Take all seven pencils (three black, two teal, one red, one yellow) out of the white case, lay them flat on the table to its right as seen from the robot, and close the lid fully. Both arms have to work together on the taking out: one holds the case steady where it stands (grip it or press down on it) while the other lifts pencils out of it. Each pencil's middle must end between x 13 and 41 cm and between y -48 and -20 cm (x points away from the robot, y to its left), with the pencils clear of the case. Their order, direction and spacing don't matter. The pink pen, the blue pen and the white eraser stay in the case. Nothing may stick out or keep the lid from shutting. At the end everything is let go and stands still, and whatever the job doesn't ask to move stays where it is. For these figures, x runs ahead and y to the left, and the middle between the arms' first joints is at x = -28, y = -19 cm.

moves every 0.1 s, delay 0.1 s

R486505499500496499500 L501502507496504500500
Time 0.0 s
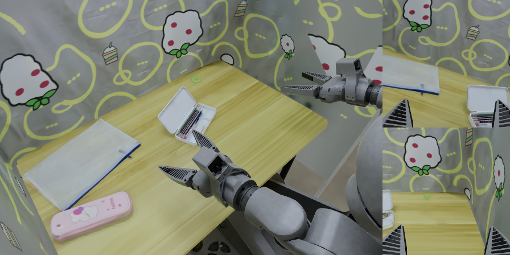C547 R588642442440537571576501565119e675600305 L488640363442534574567468567119e602601245

R471510499499492499500 L502504513491508501500
R467511499499491499500 L502501517491509501500e456531489
R466510499500491499500 L502501518491510501500e449534493
R464511498500491498500 L505501521491512501500
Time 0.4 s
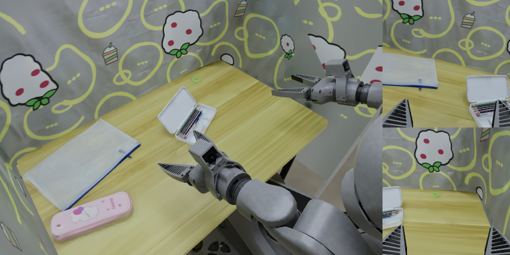C547 R578645441434538564570501571119e675609311 L489643367449543575573475564119e591609244

R467510499500491498500 L503500520492510502500
R467510500500491499500 L501499519492510502500
R465511500500491499500 L502500519491510502500
R467510499500491499500 L501498519492510502500
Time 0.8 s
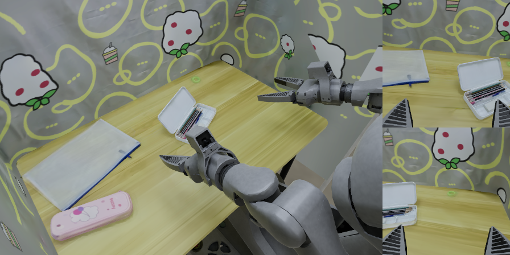C547 R565650441427540556561500579119e674620323 L491645373459553575582484556119e571623248

R467510500500491498460 L500498518491510502500e400493488
R465511499500491498460 L499504516488510501500e384478487
R467509500500491499460 L499505515486511501500e381471495
R467510500500491499460 L497504515484512502500e372457502
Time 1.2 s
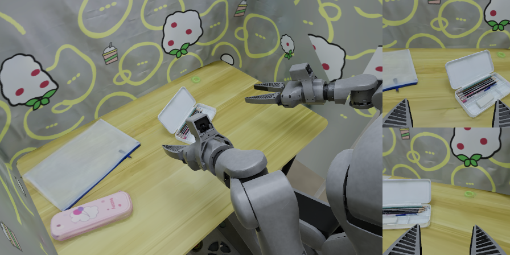C547 R552655440422542546551500586071e670629336 L493646380467557575587488548119e547625249

R464511499499491498460 L494505514482514503500e370440508
R467510499499491499460 L492506512482513503500e381430512
R467509500500491499473 L487506511482512504500e397422519
R464510499500491499490 L486504512485510504500e421423525
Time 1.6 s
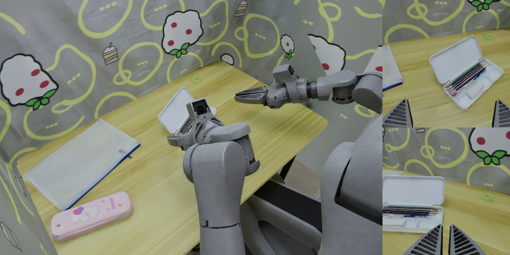C547 R539660440418544536540500592005e664636349 L497648386479569569594494534119e513610252

R467508499500491499500 L487499513490508504500
R467509500499491499500 L491498515491508504460
R465511499499491498500 L494498517491509503460e462437534
R468509500500492499500 L488492517493508504460e468445534
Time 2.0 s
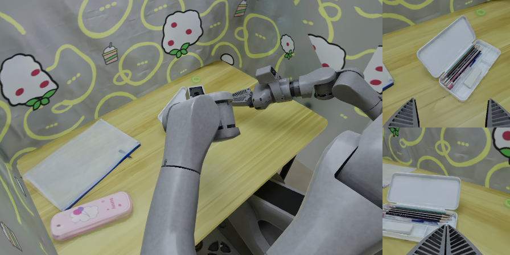C547 R526664439415546525528500596000e658639361 L498653390488580558598501520087e490588264

R482503502500495500500 L484490520491509505460
R493499501 L490492526489512504460
R498498499 L493488534489514503468e474488573
R499499498 L495485538490515503484e479474574
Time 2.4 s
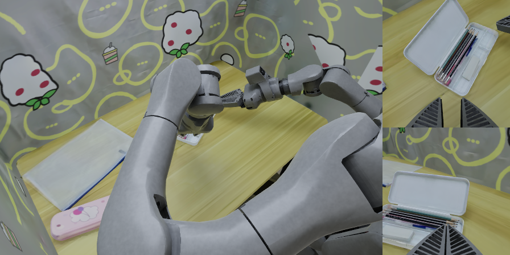C547 R520666440414547521523500597000e654640368 L497657394494590544600504505021e480577283

R499499498 L492485536490514503494
L495488535489514503500
L492488535490514504500
L491484536490514504500e515423567
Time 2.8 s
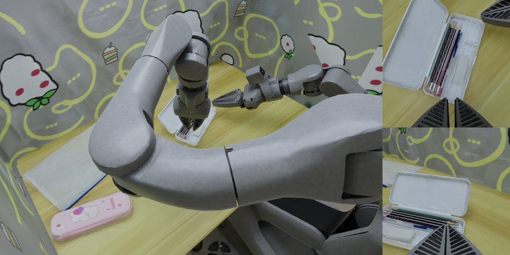C547 R519666439414547520523500597000e654640368 L499660403501597526599503484009e475562311

L492485534491513504500e525434565
L494486532492512504500e529451557
L497489527494510503500
L500494515496505502500
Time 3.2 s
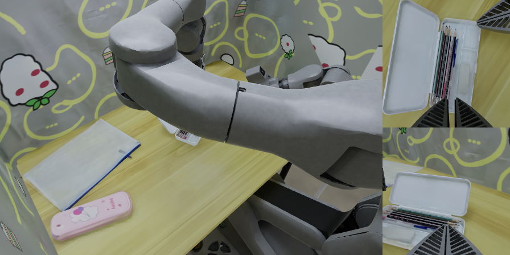C547 R519666439414546520523500597000e654640368 L498658413502599512594503467009e483541333

L500499508496504501500e518484522
L499501508496504501500e521481523
L499496514498504502500
L499496513498504501500
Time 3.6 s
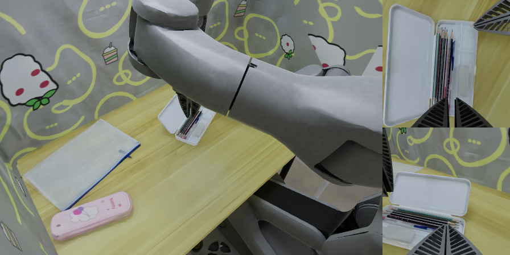C547 R519666439414547520523500597000e654640368 L498659415501600505592501461009e491536343

L499499509497504501500
L499499509497504501500e524486520
L500500509497504501500e527485520
L501495511
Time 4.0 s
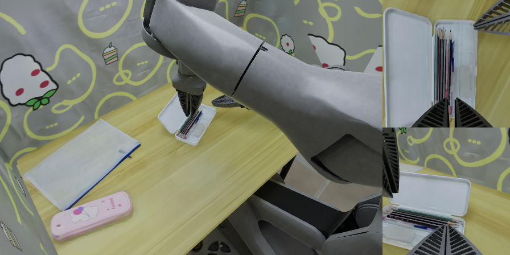C547 R519666439414547520523500597000e654640368 L498660417501600500590499456009e497533350

L501496507
L498498502
L498499502
L498499502
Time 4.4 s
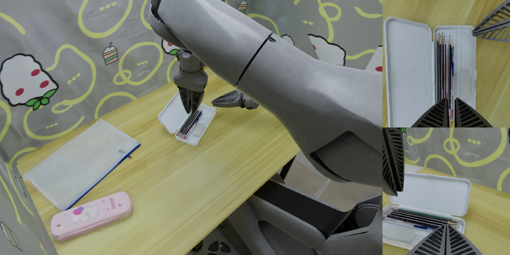C547 R519666439414547520523500597000e654640368 L499659419501600499589499455009e501531352

hold
hold
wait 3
R499506500 L505509511
R498513500 L511517522
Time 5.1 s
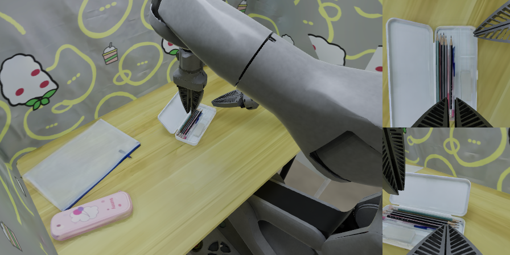C547 R519666439414546520523500597000e654640368 L498659420500600500589500455009e502531353

R498513499 L513517519
R499514500 L514518519
R499515500 L513520521e529516524
R500515501 L513518518e529514522
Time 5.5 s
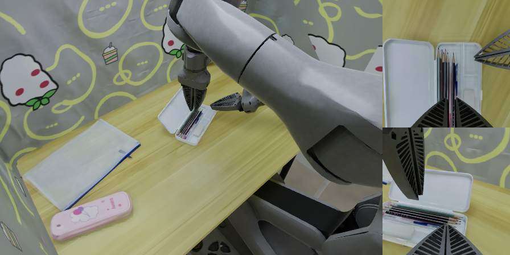C547 R518671439413546519522501598000e654640367 L502665428500600500589500455009e509537361

R500509501 L515513518
R501505501 L513512515
R501503501 L510512512
R501503502 L508510509
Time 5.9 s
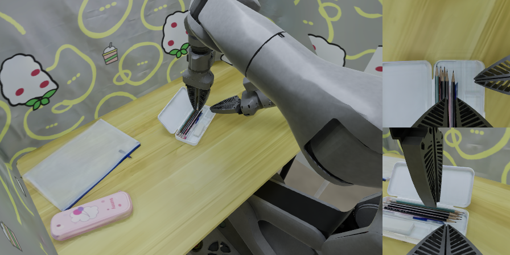C547 R518674439413546519522501598000e655640366 L506670436500600500589500455009e519543367

R501503502 L506509507
R501502501 L505507505
L505506504
L504505502
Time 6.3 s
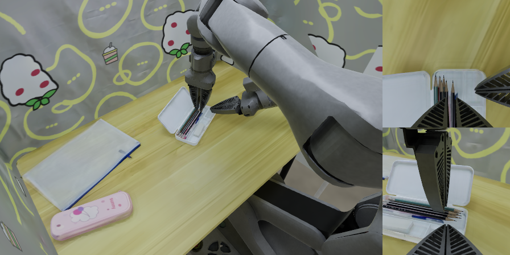C547 R518674439414546520522500597000e655640366 L507672438500600500589500455009e523546370

R500501501 L502503500
R500503500 L501502499
R500504500 L501502499
R500505500
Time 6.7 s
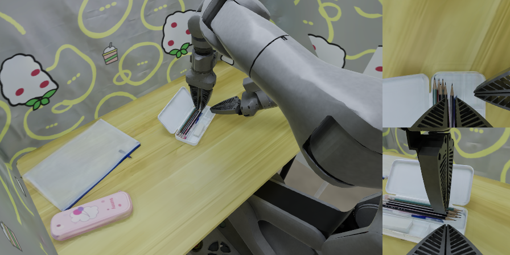C547 R518675439414546520522500597000e655640366 L508673439500600500589500455009e524547370

R500504500
R500504500
R501504500
R501503500 Le505499501
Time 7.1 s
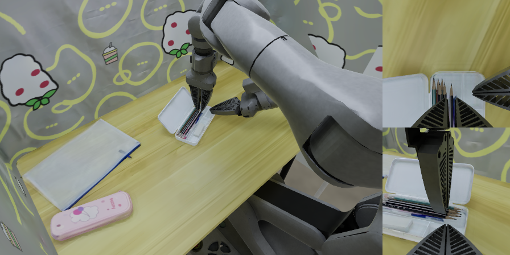C547 R518675439413546520522500597000e655640366 L508673439500600500589500455009e524547370

R501503500 Le505499501
R501503500 L502497503
R501503500
R501503500
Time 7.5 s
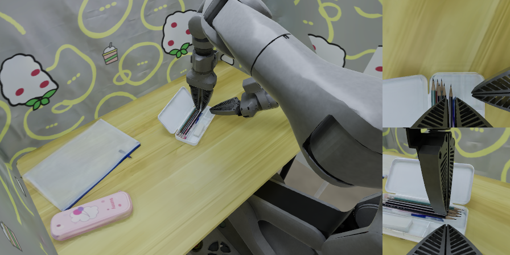C547 R518675439413546520522500597000e655640366 L508673439500600500589500455009e525547371

R501503500
R501503500
R501503500
R501503500
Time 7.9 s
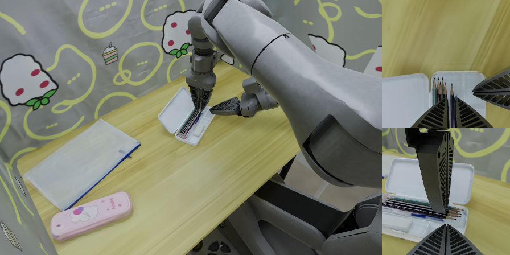C547 R518676439413546520522500597000e655640366 L508673438500600500589500455009e525547371

R501503500
R501503500
R501503500
R501503500 L501504502
R501503500 L503509504
R501503500 L502512502
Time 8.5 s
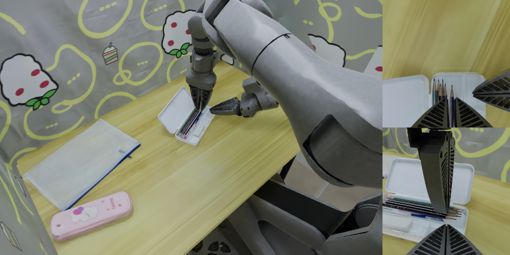C547 R518676439413546520522500597000e655640366 L508674439501600500589499455009e526548371

R501503500 L500511500
R501503500 L499508499
R501503500 L499507498
R501503500 L498505499
